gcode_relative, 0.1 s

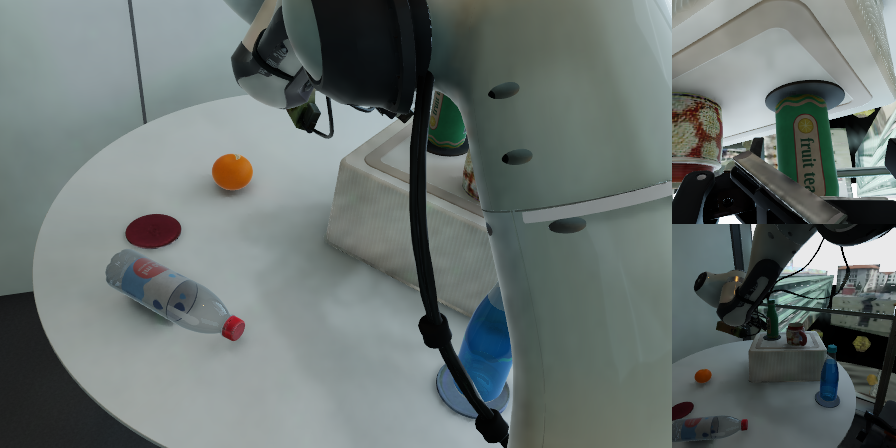R 740 -21 245, 21 -73 -65, 97 22 6, 88. Camera -123 217 702, 77 -14 -62, -12 -99 8

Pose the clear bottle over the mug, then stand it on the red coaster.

G91 G1 X-5.4 Y12.3 Z-6.4 A2.4 B-0.5 C-1.1 S87.5
